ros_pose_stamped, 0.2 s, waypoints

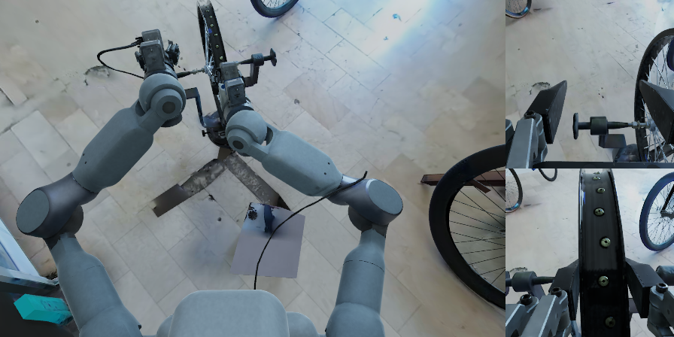R 750 56 636, 90 24 -35, 25 -97 -2, 37. L 759 223 717, 86 23 -45, 25 -97 -2, 63. Camera 73 -27 1507, 38 0 -92, -1 -100 0
right_pose: {position: {x: 0.7500, y: 0.0558, z: 0.6356}, orientation: {x: -0.816, y: -0.100, z: -0.563, w: 0.079}}
right_gripper: {position: 0.0372}
left_pose: {position: {x: 0.7589, y: 0.2231, z: 0.7169}, orientation: {x: -0.845, y: -0.104, z: -0.520, w: 0.073}}
left_gripper: {position: 0.0635}

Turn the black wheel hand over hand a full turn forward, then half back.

right_pose: {position: {x: 0.7943, y: 0.0660, z: 0.6640}, orientation: {x: -0.834, y: -0.100, z: -0.537, w: 0.076}}
right_gripper: {position: 0.0329}
left_pose: {position: {x: 0.7550, y: 0.2309, z: 0.7230}, orientation: {x: -0.841, y: -0.100, z: -0.525, w: 0.077}}
left_gripper: {position: 0.0643}
